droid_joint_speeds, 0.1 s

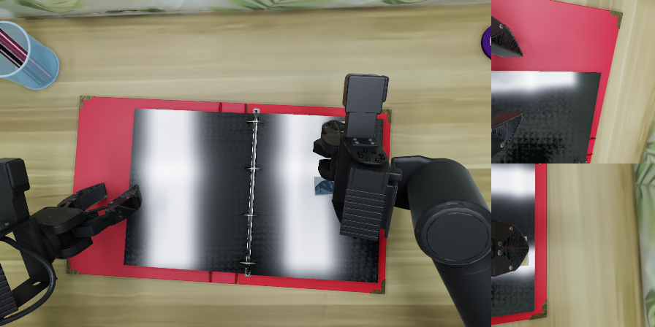R joints -7 -21 22 -113 -87 57 -76, 405 -135 35, 43 -1 -90, -6 -100 -1, 0. L joints 27 37 15 -129 87 66 28, 300 231 54, 42 -36 -83, -5 -92 38, 71. Camera 308 -8 720, 6 4 -100, 0 -100 -4

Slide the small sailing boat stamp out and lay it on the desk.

[-0.02, 0.01, 0.01, 0.03, 0.00, 0.00, 0.00, 1.00, 0.00, 0.00, 0.00, 0.00, 0.00, 0.00, 0.00, 0.35]
